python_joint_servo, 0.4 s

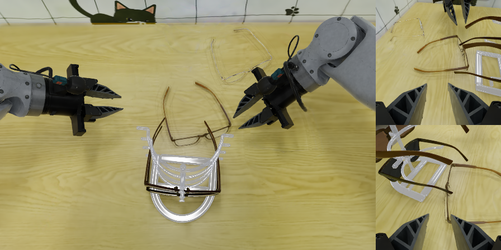R joints -27 -49 -5 -58 42 -17 76, 374 -121 77, -34 69 -64, 93 35 -12, 26. L joints 33 -26 0 -89 -48 -4 -43, 398 137 110, 16 -79 -59, -98 -20 0, 25. Camera 99 -10 849, 32 0 -95, 0 -100 0
right.servo_j([-0.463, -0.859, -0.091, -1.015, 0.727, -0.303, 1.320])
right.gripper.move(0.026)
left.servo_j([0.569, -0.447, -0.007, -1.548, -0.833, -0.070, -0.742])
left.gripper.move(0.025)

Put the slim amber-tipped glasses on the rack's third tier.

right.servo_j([-0.468, -0.950, -0.087, -0.867, 0.754, -0.340, 1.388])
left.servo_j([0.575, -0.472, -0.011, -1.509, -0.849, -0.074, -0.736])
left.gripper.move(0.026)
